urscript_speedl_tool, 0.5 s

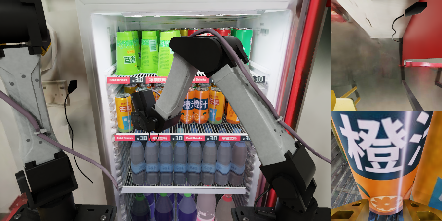R -87 340 751, -18 35 92, 98 1 19, 27. L -383 63 592, -2 87 48, 100 3 0, 94. Camera 371, -1 38 93, 100 1 0

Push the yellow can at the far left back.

speedl(in_tool([-0.033, -0.011, -0.119, -0.02, 0.00, 0.00]), a=5) # right
rq_move(184) # right
speedl(in_tool([0.000, 0.000, 0.000, 0.00, 0.00, 0.00]), a=5) # left
rq_move(0) # left
